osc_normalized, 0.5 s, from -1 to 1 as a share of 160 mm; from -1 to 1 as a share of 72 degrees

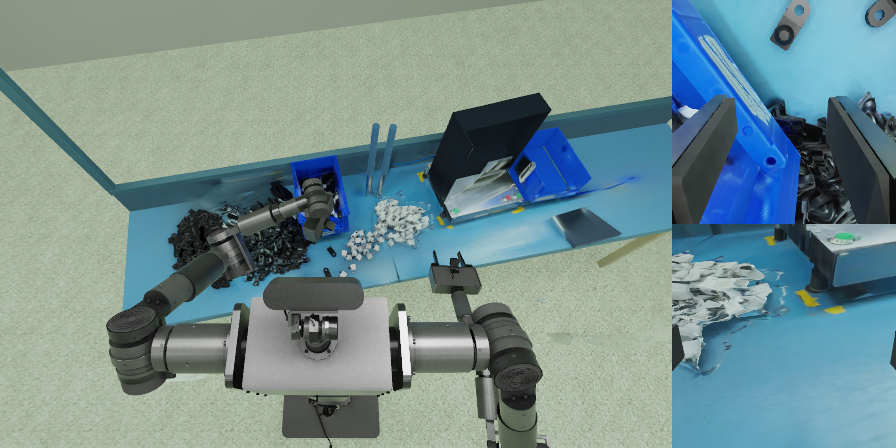R 372 -424 118, 93 -2 -36, -3 -100 -3, 80. L 451 19 148, 0 -5 -100, -92 38 -2, 34. Camera -121 -38 1332, 45 1 -89, 0 -100 -1

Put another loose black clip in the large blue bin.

[0.000, 0.000, 0.000, 0.000, 0.000, 0.000, -1.00, -0.497, -0.072, -0.347, 0.034, -0.016, -0.483, 0.14]
